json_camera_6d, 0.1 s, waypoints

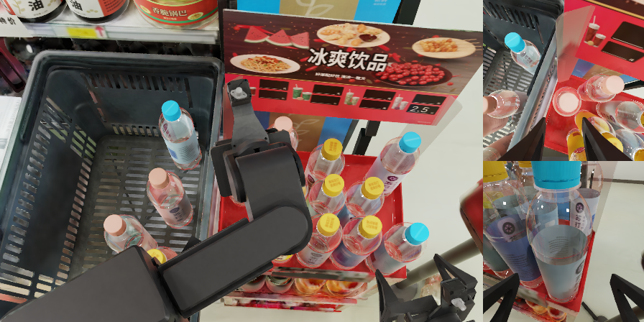R 271 175 752, -24 -70 67, 97 -22 11, 99. L 4 -13 672, -14 -18 97, 97 -24 10, 39. Camera 870, 0 -40 -92
{"right": {"position": [0.271, 0.175, 0.752], "rotation": [-0.075, -0.677, -0.732, 0.969, -0.223, 0.108], "gripper": 0.099}, "left": {"position": [0.004, -0.013, 0.672], "rotation": [-0.214, -0.955, -0.207, 0.967, -0.237, 0.095], "gripper": 0.039}}

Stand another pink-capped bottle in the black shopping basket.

{"right": {"position": [0.271, 0.175, 0.751], "rotation": [-0.075, -0.677, -0.732, 0.969, -0.223, 0.108], "gripper": 0.099}, "left": {"position": [0.011, -0.012, 0.681], "rotation": [-0.207, -0.956, -0.207, 0.969, -0.229, 0.090], "gripper": 0.040}}
